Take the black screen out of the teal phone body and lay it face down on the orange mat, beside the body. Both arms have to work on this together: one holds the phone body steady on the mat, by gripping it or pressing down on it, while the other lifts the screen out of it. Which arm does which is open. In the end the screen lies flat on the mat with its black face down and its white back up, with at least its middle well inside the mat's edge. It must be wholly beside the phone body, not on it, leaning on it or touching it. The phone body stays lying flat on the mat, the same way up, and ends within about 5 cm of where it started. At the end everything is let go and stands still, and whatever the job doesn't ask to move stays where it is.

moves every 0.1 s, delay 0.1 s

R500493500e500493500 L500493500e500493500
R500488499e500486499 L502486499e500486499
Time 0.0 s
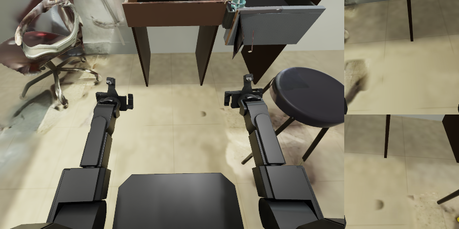C561 R577631356509551585599484498099e583609238 L440634354492554584599512501099e435610236

R500482499e500479499 L502480499e500479499
R501476499e500473499 L502474499e500473499
R501471499e500469499 L502469499e500469499
R501467499e500465499 L502466499e500465500
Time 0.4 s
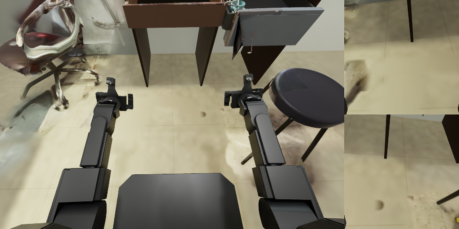C561 R577631356509552585599484498099e583610238 L440634354492554584599512501099e435610236

R501463499e500461499 L502462500e500461499
R502460500e500458499 L502459500e501458499
R503460500e500454499 L502458500e501454499
R503460500e499450499 L501457501e501450499
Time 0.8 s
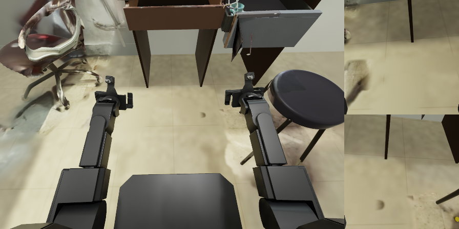C561 R577629356509552585599485498099e583610238 L440632354492555583599512502099e435610236

R501460500e497446499 L501458501e501446499
R501459501e496443499 L502458501e503442499
R501459501e495439499 L502457501e504438499
R501458502e494435499 L502456502e505435499
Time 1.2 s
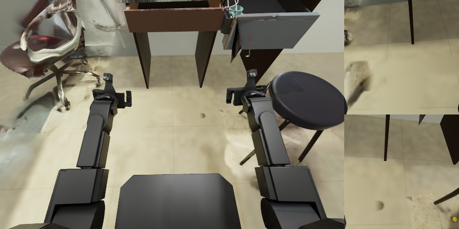C561 R577626355510553584599485498099e584609238 L439629353492555583599512502099e434610236

R501465502e493438499 L502463502e506438499
R500471503e492442498 L503470502e508442498
R501470503e491438498 L503470501e508438498
R501472502e491441498 L503473500e508441498
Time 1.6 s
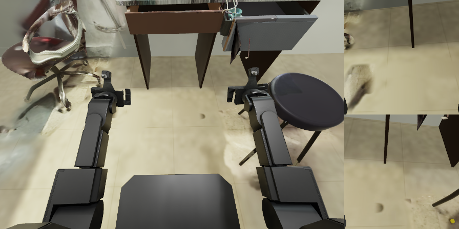C561 R577623355510552585599485498099e585609238 L439626354492554584599512502099e433610237

R501468502e491437498 L503468501e508437497
R501471502e491440498 L502472501e508440498
R501467502e491436498 L502467501e508436497
R501471502e491439498 L502471501e508439497
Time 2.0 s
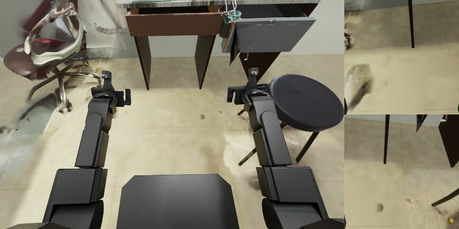C561 R577623355510552585599485498099e585609238 L439626354492554584599512502099e433610237

R501474503e491442498 L502473501e508442497
R501470503e491438498 L502470501e508438497
R501472502e491441498 L502473500e508441497
R501469502e491438498 L502470501e508438497
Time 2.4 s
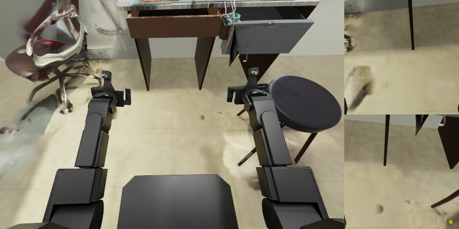C561 R577623355510552585599485498099e585609238 L439626354492554584599512502099e433610237

R501472502e491441499 L502473500e508441497
R501475502e491444498 L502475501e508444497
R501479502e491447499 L502479500e508447497
R501482501e491450499 L502482500e508450497
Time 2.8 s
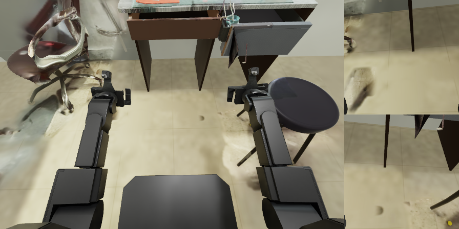C561 R577623355510551585599485498099e585609238 L439626354492553584599512502099e433610237

R501484501e491453499 L501484499e507453497
R501483500e492456499 L502484499e507456497
R500483500e493459499 L502484499e507459498
R499483500e493462499 L502483499e507462498
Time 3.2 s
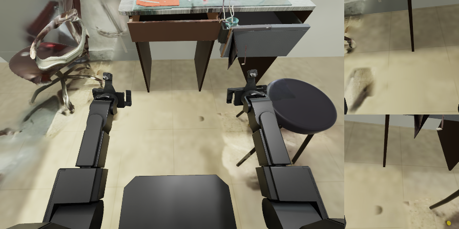C561 R578626356510552585599484498099e585609238 L439628354492553584599512502099e433610237

R499484500e493465499 L501483500e506464498
R497484500e493468499 L500483500e505467499
R499484500e495470499 L499484499e504470499
R501483499e497473499 L499483499e503472499
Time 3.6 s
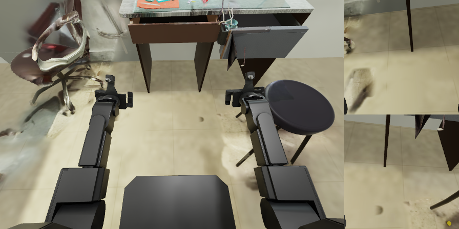C561 R577629356509552585599484499099e584609238 L440631355493554584599512501099e434610237

R501484499e498475499 L499483499e502475499
R500483499e498478499 L499484499e501478499
R500484500e498481500 L500485499e501481499
R500486500e499484500 L500486499e501484499
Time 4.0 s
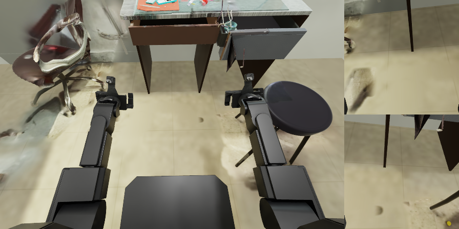C561 R577631356510552585599484498099e583610238 L440633355492554584599512501099e434610237

R500489500e499487500 L500489499e501487499
R500492500e499490499 L500493499e501490499
R500495500 L500495500
R500497500 L500498500
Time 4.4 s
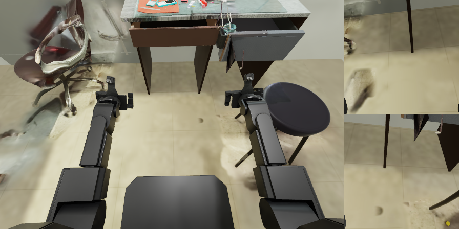C561 R577631356510552585599484498099e583610238 L440633355492554584599512501099e434610237

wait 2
R498486504493497500495 L503485502498507500489
R497472507486494501495 L506472503495515500489
R495449518489492500491 L502456508498517501482
R499439523490492498494 L500448512500517502489
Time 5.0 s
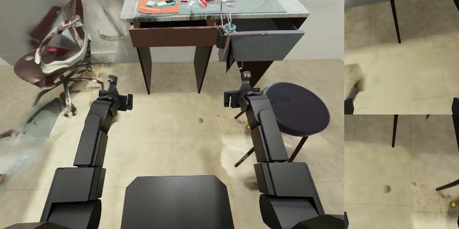C561 R574630354504568573599487506093e584608242 L443631353505561579599509487085e430609238

R492445519488492499491 L508451510499518501483
R485452515487492499494 L510456507499518501490
R477452514488492499491 L511458506499518500483
R473451514487492499494 L511459505498518500490
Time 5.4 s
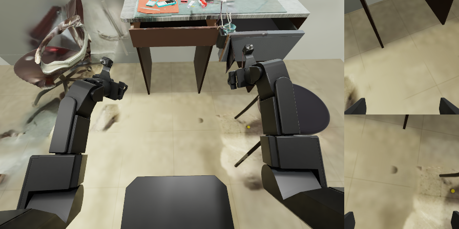C561 R570612359498583555598490519082e589601261 L447615355525565572592507462063e419603246

R462452513488491500492 L513460505499518500484
R460456512489491498495 L514461504500518500491
R478470504489494491494e565396562 L513469501499515500485
R472476501491494493500e531413553 L511476501499512500491
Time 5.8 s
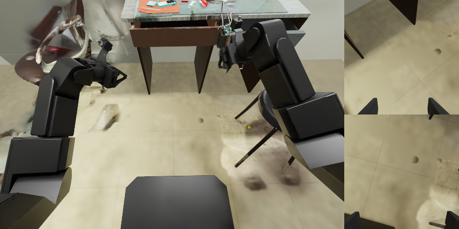C561 R554596362487591540596500530073e601582282 L453601355543567561580504440043e412597256

R470479501493494494500 L512480500499512499495
R484488501497497495500 L507487501500508500500
R483492501498499498500e494474518 L506487501500507499493
R473493499496498499500e488471522 L512486497499510498493e487484512
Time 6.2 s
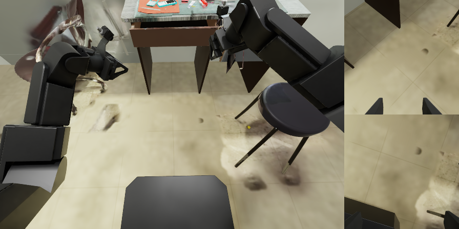C561 R544589361490594531594499535070e606559297 L458594354552566553570502429034e410592262

R466484503498496498500 L516480498500511498495e485479516
R475484505 L507486499501507501500
R476492501499498499500e485479516 L511488497501507499494
R473495499e482477518 L519487493501510497494
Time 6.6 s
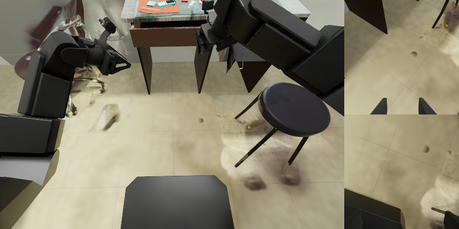C561 R533585361489596527593500538070e600551305 L463588353560565546561500421027e406587266

R467487502500498498500 L522485493502511497500e492485512
R473488502 L515485497502508497500e490484511
R481496501 L510491495501506499500
R486499501e489478510 L511492494502505497500
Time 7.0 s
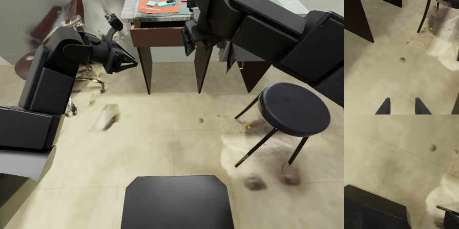C561 R522582360489596525592500540070e593546310 L471585350568562539551499414022e405585269

R482495501e488473512 L515492494502506497500
R486490504503498498500 L515492494502505497500e497493505
R489495502 L515492495502505498500e497493505
R492500501 L510493495502504499500
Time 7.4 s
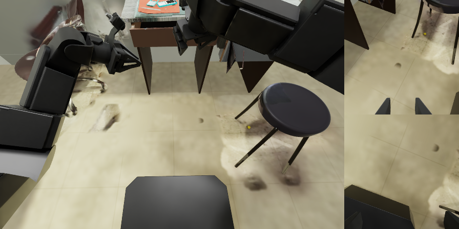C561 R516581359489596525592500540070e589539313 L475583348572559536546499411022e405584270

R493499501e493479506 L505492498502503498500
R493498502e493474507 L506493497501503498500
R496492505502500497500 L507493497501503498500
R494494503 L508493497501503499500
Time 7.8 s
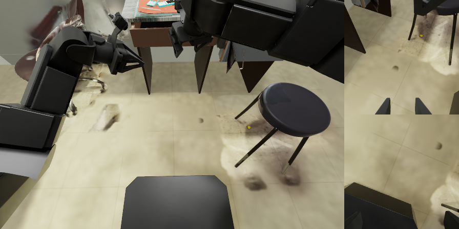C561 R513581359489597524592501540070e586535315 L477582347574558534543499410022e405584270

R494499501 L507494498
R498500501e498484502 L506493498
R501499502e500484502 L505494499
R505495506503500498500 L505495499
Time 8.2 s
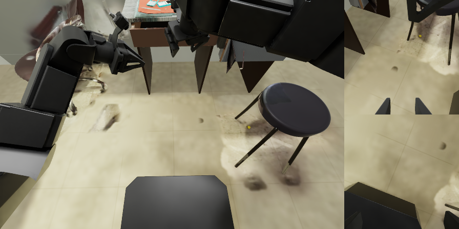C561 R510581358487597522592503540070e584533316 L478582347574558534542499409022e405583271

R504497505 L504495499
R503498503 L504495499
R502499502 L503496499
R502499501 L502497499
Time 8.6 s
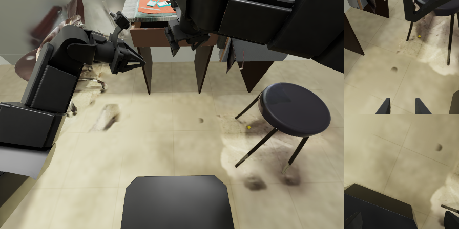C561 R511581359489597524591500541070e584530316 L478581347575557533541499409022e405583271

R502499501 L502498500
R502499501 L501498500
R501498501
R501498501
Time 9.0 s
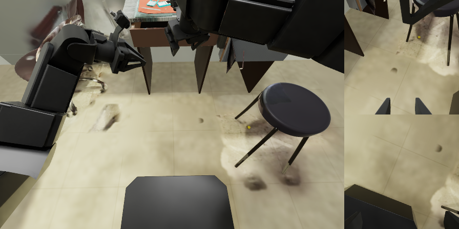C561 R510581359489596524591500541070e584530316 L479581347575557533541500409022e405583271

R501498501
R502498501
R501499501
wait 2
B505501500
B510501500
B515502500
B519502500
B520503500
B521503500
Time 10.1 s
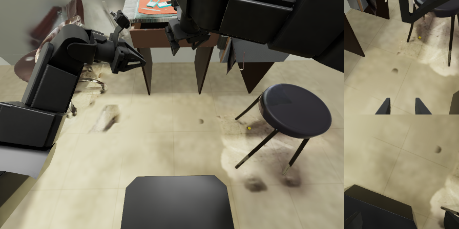C561 R511580359489596524592500540070e584530316 L479580347575557533541500409022e405583271

B520503500
B520503500
B520503500
B520503500
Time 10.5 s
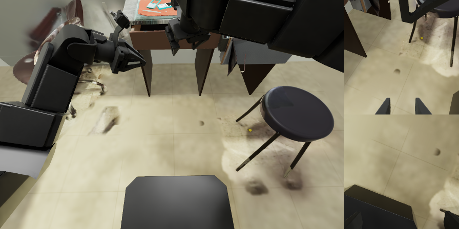C561 R511580359489596524592500540070e584530316 L479580347575557533541500409022e405583271

B521503500
B521503500
B521503500
B521503500
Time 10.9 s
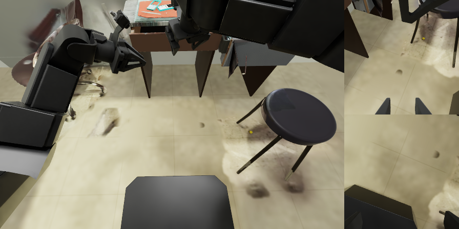C561 R511580359489596524592500540070e584530316 L479580347575557533541500409022e405583271

B520503500
B520503500
B520503500
B520503500
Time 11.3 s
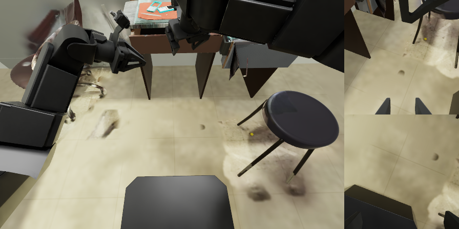C561 R511580359489596524592500540070e584530316 L479580347575557533541500409022e405583271

B521503500
B521503500
B521503500
B521504500
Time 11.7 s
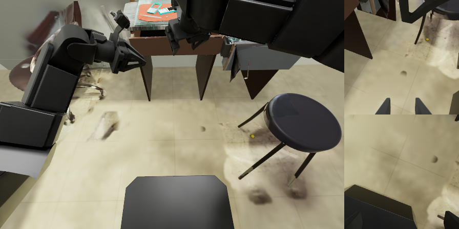C561 R511580359489596524592500540070e584530316 L479580347575557533541500409022e405583271

B520504500
B520504500
B520503500
B520503500
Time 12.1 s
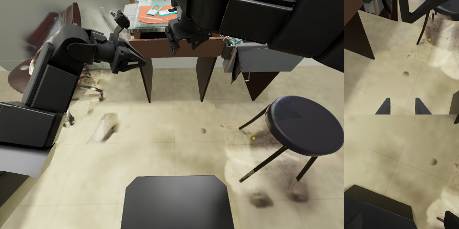C561 R511580359489596524592500540070e584530316 L479580347575557533541500409022e405583271

B521503500
B521503500
B521503500
B520503500
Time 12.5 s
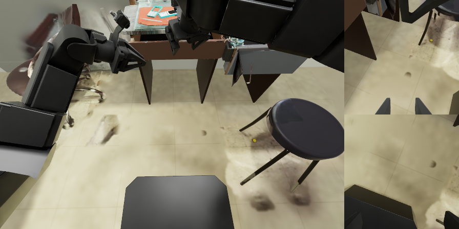C561 R511580359489596524592500540070e584530316 L479580347575557533541500409022e405583271

B520503500
B520503500
B520503500
B520503500
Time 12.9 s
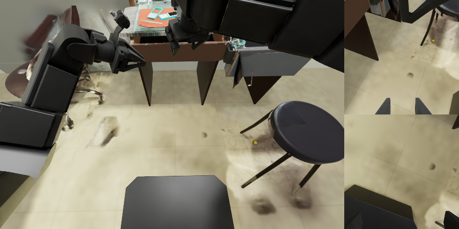C561 R511580359489596524592500540070e584530316 L479580347575557533541500409022e405583271

B521503500
B521503500
B521503500
B521503500
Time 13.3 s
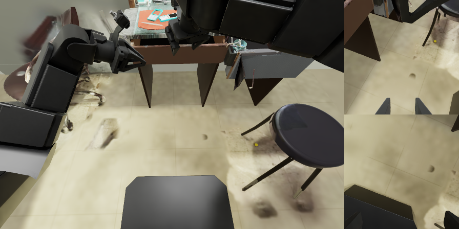C561 R511580359489596524592500540070e584530316 L479580347575557533541500409022e405583271

B520503500
B520503500
B520504500
B520504500
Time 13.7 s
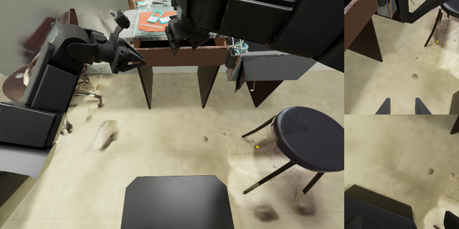C561 R511580359489596524592500540070e584530316 L479580347575557533541500409022e405583271

B521504500
B521503500
B521503500
B521503500
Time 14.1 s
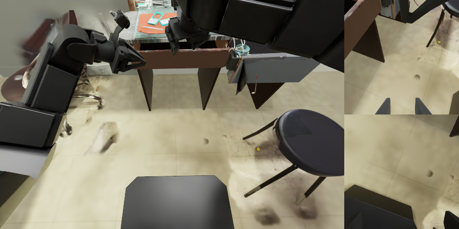C561 R511580359489596524592500540070e584530316 L479580347575557533541500409022e405583271

B520503500
B520503500
B520503500
B520503500
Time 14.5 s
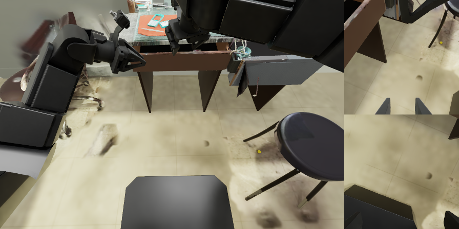C561 R511580359489596524592500540070e584530316 L479580347575557533541500409022e405583271

B520503500
B520503500
B521503500
B521503500
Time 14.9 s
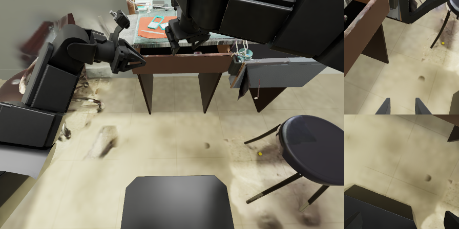C561 R511580359489596524592500540070e584530316 L479580347575557533541500409022e405583271

B521503500
B521503500
B520503500
B520503500
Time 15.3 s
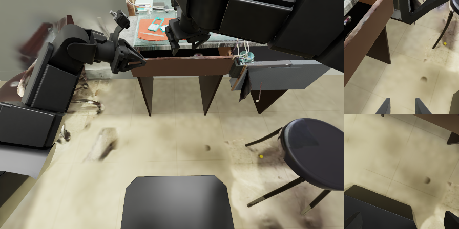C561 R511580359489596524592500540070e584530316 L479580347575557533541500409022e405583271

B520503500
B520504500
B520504500
B521504500
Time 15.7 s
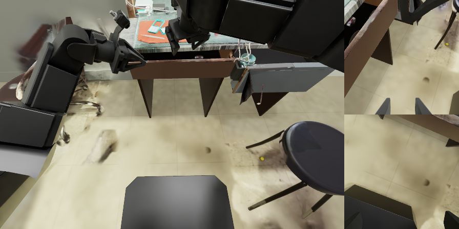C561 R511580359489596524592500540070e584530316 L479580347575557533541500409022e405583271

B521503500
B521503500
B521503500
B520503500
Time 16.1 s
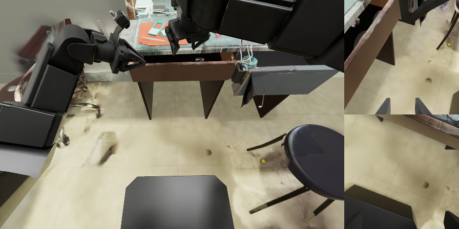C561 R511580359489596524592500540070e584530316 L479580347575557533541500409022e405583271

B520503500
B520503500
B520503500
B520503500
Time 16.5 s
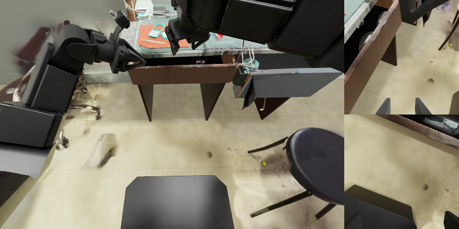C561 R511580359489596524592500540070e584530316 L479580347575557533541500409022e405583271

B521503500
B521503500
B521503500
B521503500
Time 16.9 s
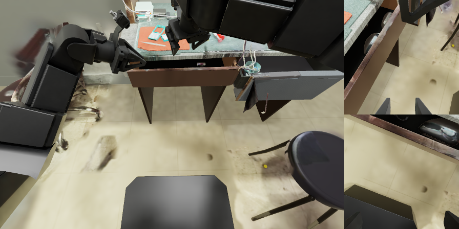C561 R511580359489596524592500540070e584530316 L479580347575557533541500409022e405583271

B520503500
B520503500
B520503500
B520504500
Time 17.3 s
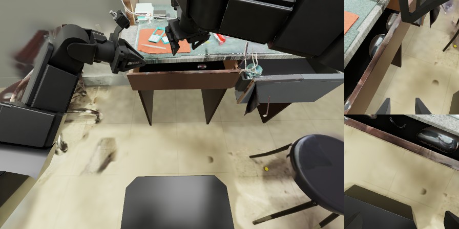C561 R511580359489596524592500540070e584530316 L479580347575557533541500409022e405583271

B520504500
B521504500
B521503500
B521503500
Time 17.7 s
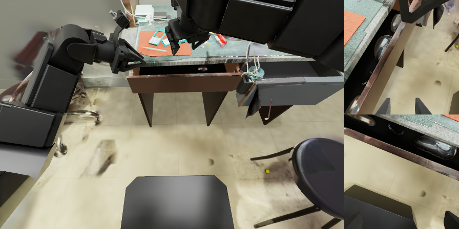C561 R511580359489596524592500540070e584530316 L479580347575557533541500409022e405583271

B521503500
B520503500
B520503500
B520503500
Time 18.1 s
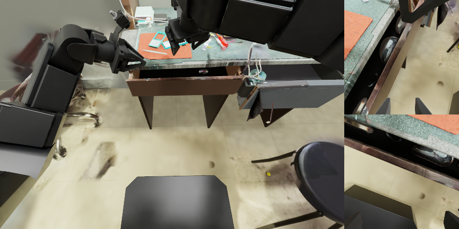C561 R511580359489596524592500540070e584530316 L479580347575557533541500409022e405583271

B520503500
B521503500
B521503500
B521503500
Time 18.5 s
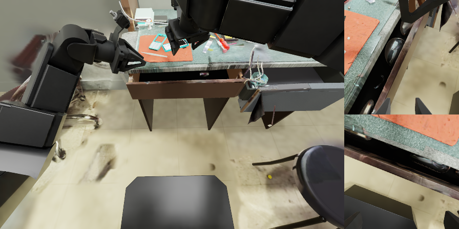C561 R511580359489596524592500540070e584530316 L479580347575557533541500409022e405583271

B521503500
B520503500
B520503500
B520503500
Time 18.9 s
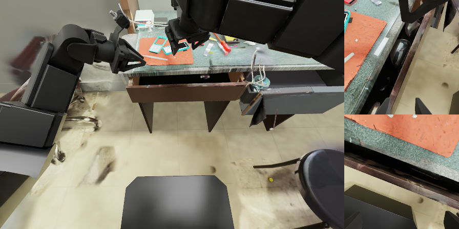C561 R511580359489596524592500540070e584530316 L479580347575557533541500409022e405583271

B520503500
B520504500
B520504500
B521504500
